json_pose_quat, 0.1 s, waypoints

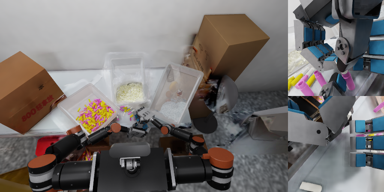R 446 -23 54, -26 19 -95, -96 -14 24, 14, tips -100 -72 131, -89 -95 125, -64 -112 121, -38 -126 116. L 445 -39 36, 98 -13 -17, -12 -99 5, 11, tips -100 72 131, -88 97 123, -57 104 114, -31 117 104. Camera -103 -37 1370, 53 -4 -84, -5 -100 1
{"right": {"position": [0.446, -0.023, 0.054], "rotation": [0.015, 0.736, -0.657, -0.163], "gripper": 0.014, "thumb": [-0.100, -0.072, 0.131], "index": [-0.089, -0.095, 0.125], "middle": [-0.064, -0.112, 0.121], "ring": [-0.038, -0.126, 0.116]}, "left": {"position": [0.445, -0.039, 0.036], "rotation": [0.058, 0.764, -0.031, 0.642], "gripper": 0.011, "thumb": [-0.100, 0.072, 0.131], "index": [-0.088, 0.097, 0.123], "middle": [-0.057, 0.104, 0.114], "ring": [-0.031, 0.117, 0.104]}}

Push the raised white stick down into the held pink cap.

{"right": {"rotation": [0.018, 0.734, -0.659, -0.161], "gripper": 0.017, "index": [-0.088, -0.094, 0.124], "middle": [-0.063, -0.111, 0.121], "ring": [-0.037, -0.125, 0.116]}, "left": {"position": [0.446, -0.038, 0.036], "rotation": [0.059, 0.763, -0.032, 0.642], "index": [-0.087, 0.096, 0.123], "middle": [-0.057, 0.104, 0.113], "ring": [-0.031, 0.116, 0.104]}}
